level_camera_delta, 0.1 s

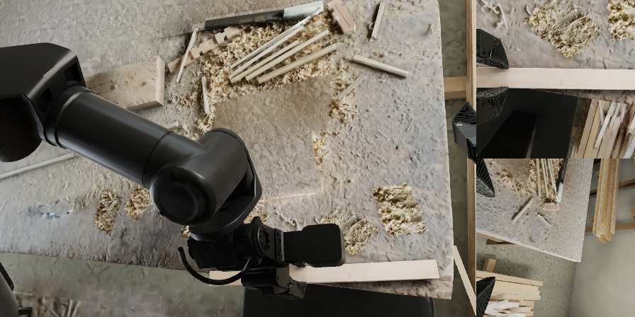R 134 498 220, -17 59 79, 98 2 19, 95. L -169 692 14, 12 98 -13, 3 -13 -99, 25. Camera 715, -36 88 30, 92 38 0

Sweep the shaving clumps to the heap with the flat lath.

L502505498499499500475
